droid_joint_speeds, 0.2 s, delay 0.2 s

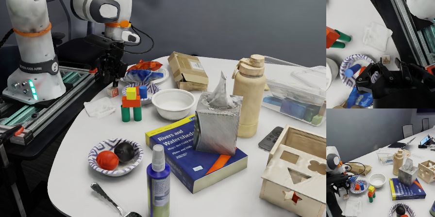R joints 40 -2 -3 -172 -21 157 -8, 194 136 54, -10 -25 -96, -91 42 -2, 51. Camera 689 -820 577, -24 82 -52, 96 28 0

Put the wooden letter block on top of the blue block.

[-0.01, 0.13, -0.04, 0.02, -0.13, 0.10, 0.09, 0.42]
